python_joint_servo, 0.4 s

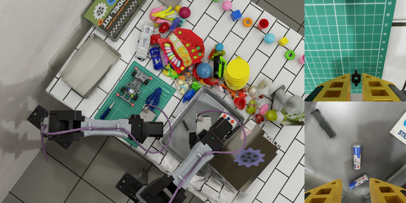R joints -10 102 72 -60 0 -45, 312 -284 77, 0 1 -100, 57 -82 -1, 29. L joints -55 112 75 -53 1 -57, 198 -59 34, -2 0 -100, 3 -100 0, 9. Camera 213 -105 1422, 8 5 -100, 60 -80 1
right.servo_j([-0.172, 1.779, 1.263, -1.054, -0.006, -0.784])
right.gripper.move(0.029)
left.servo_j([-0.959, 1.963, 1.311, -0.932, 0.017, -0.989])
left.gripper.move(0.009)

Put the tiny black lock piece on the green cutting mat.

right.servo_j([-0.172, 1.780, 1.264, -1.048, -0.008, -0.786])
right.gripper.move(0.030)
left.servo_j([-0.971, 1.992, 1.303, -0.886, -0.001, -0.992])
left.gripper.move(0.000)
